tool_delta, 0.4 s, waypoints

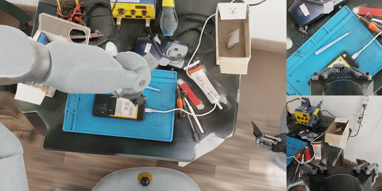R 351 982 157, -22 61 76, 96 -2 29, 102. L -34 1106 231, 1 100 0, 68 -1 -74, 3. Camera 1152, 0 98 21, 100 0 0

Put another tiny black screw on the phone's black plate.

L505528505501500514497
